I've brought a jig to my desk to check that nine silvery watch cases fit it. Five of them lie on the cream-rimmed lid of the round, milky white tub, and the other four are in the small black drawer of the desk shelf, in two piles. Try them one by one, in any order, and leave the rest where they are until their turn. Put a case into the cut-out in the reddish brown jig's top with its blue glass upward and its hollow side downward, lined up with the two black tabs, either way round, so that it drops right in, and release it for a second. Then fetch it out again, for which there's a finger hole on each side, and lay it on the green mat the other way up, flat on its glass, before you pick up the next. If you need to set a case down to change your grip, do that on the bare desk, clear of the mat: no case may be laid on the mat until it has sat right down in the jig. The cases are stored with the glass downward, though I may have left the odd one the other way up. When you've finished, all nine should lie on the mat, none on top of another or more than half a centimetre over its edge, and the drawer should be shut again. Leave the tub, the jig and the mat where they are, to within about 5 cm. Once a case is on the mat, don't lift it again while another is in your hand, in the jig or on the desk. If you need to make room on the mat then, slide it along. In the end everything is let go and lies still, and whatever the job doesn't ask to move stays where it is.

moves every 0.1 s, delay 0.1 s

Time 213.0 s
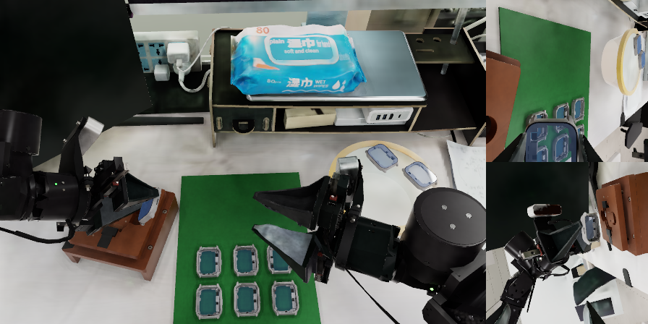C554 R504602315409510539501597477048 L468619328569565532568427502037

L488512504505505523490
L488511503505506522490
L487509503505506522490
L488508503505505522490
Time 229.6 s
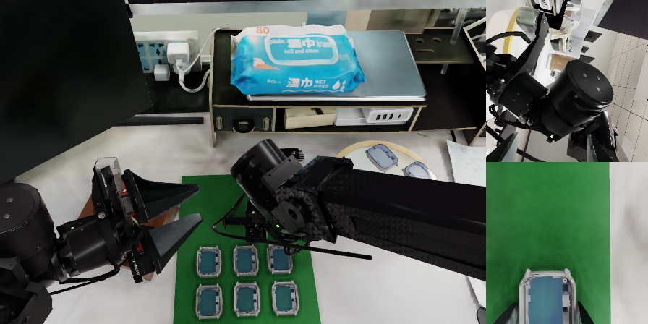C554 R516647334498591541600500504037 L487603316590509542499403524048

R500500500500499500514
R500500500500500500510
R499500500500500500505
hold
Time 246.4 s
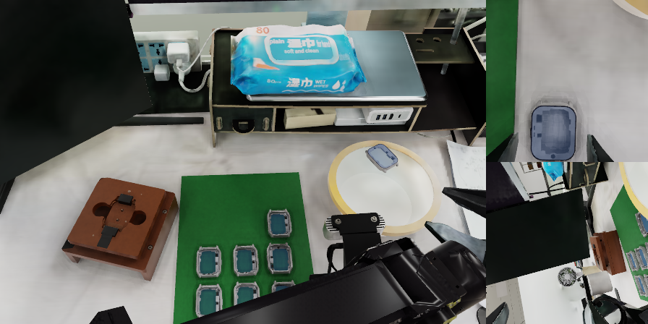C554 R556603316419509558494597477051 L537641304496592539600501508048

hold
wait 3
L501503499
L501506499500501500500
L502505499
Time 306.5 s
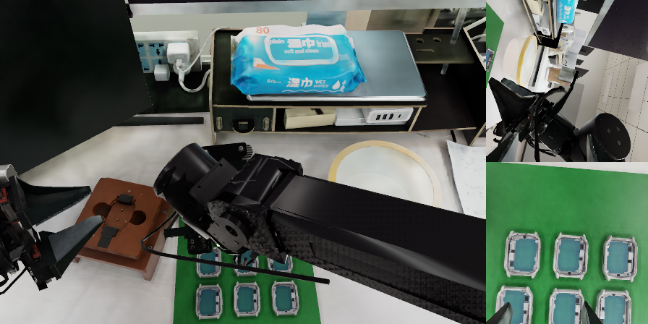C554 R499631324495588547599499512046 L457602315587509549497403523048

R521481479506495502500
R521483479506495502500
R520484481506495502500
R518486483505495501500
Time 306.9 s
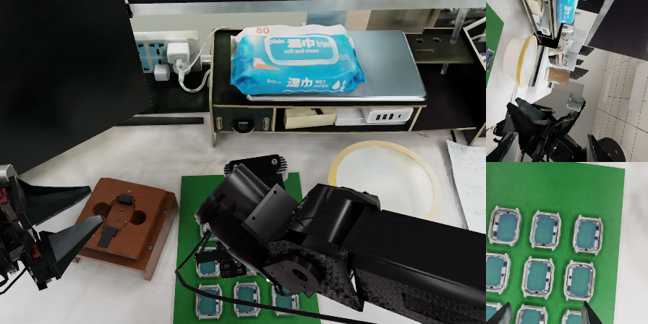C554 R508625316491585552598500517046 L457602315587509549497403523048

R515488485504496501500
R511490487504496501500
R507493492503497501500
R505494494503497501500
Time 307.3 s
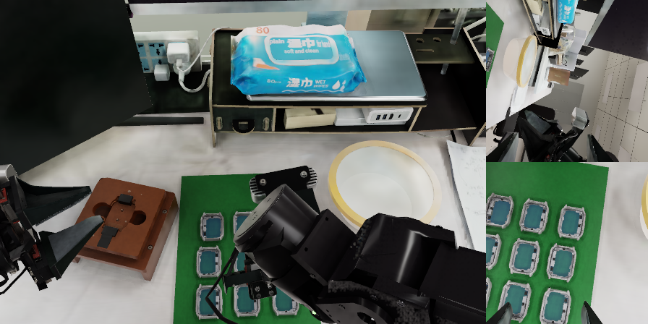C554 R515621310488583555598499522046 L457602315587509549497403523048

R505494494503498501500
R505494495502498501500
R504495496502498501500
R504496496502498501500
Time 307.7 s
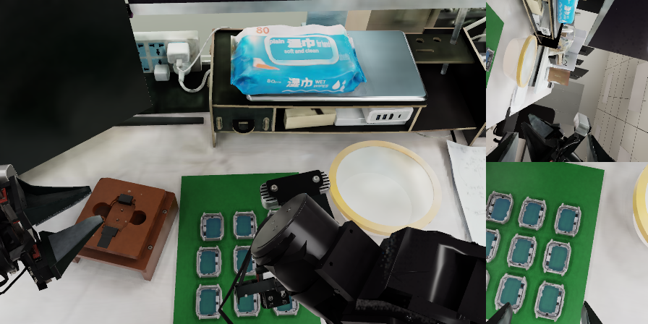C554 R517619308486581556597499524046 L457602315587509549497403523048

R503495496502498501500
R503495496502497501500
R502496496502498501500
R500498498
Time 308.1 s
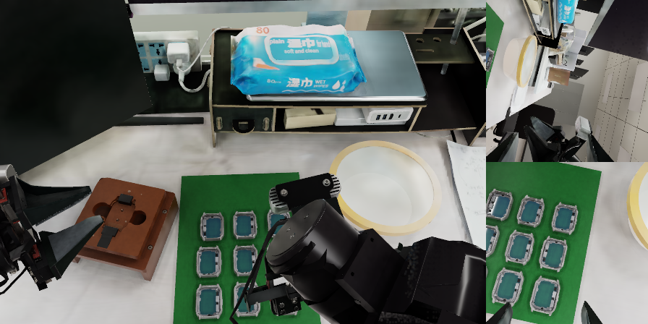C554 R519617307485580558596499526046 L457602315587509549497403523048

hold
hold
hold
hold
hold
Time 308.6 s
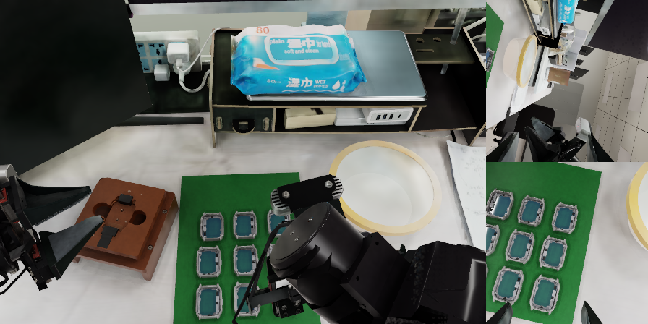C554 R519617307484580558596500527046 L457602315587509549497403523048

hold
hold
hold
hold
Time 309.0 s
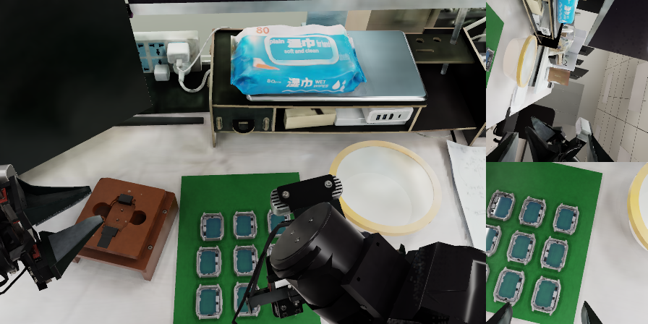C554 R519617307484580558596500527046 L457602315587509549497403523048

hold
hold
hold
hold
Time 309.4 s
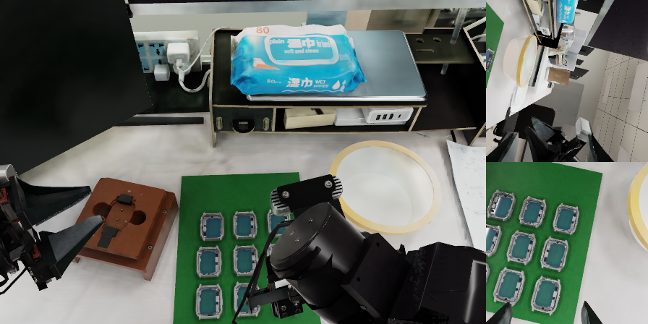C554 R519617307484580558596500527046 L457602315587509549497403523048

done
